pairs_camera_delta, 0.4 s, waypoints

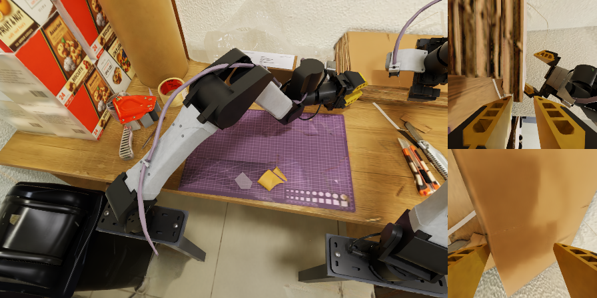R 518 -198 622, 21 4 98, 16 -99 1, 94. L 376 -169 634, 99 -16 6, -3 -53 -85, 30. Camera 581, -9 -51 -85

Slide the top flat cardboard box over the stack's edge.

R: position x=+0 y=+30 z=+27 rotation rx=-2.9 ry=-1.0 rz=+0.9 | L: grip=+1
